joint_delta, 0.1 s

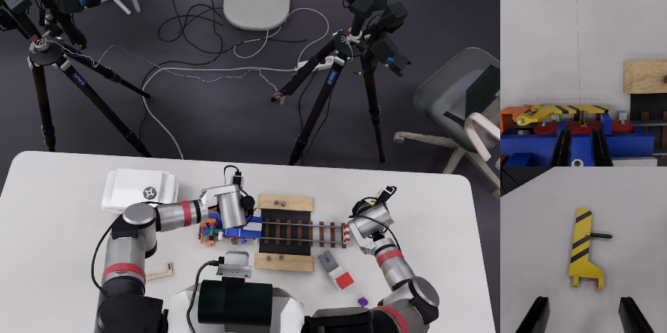R joints -29 -51 29 -76 155 -53 154, 393 -432 64, 35 -29 -89, -58 -82 4, 64. L joints -72 28 -75 -79 44 66 17, 386 40 101, 25 -1 -97, -5 -100 0, 16. Camera 46 -34 1358, 37 2 -93, 5 -100 -1

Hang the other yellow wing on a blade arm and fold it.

R484576439609547538491501 L500500500500500500500501
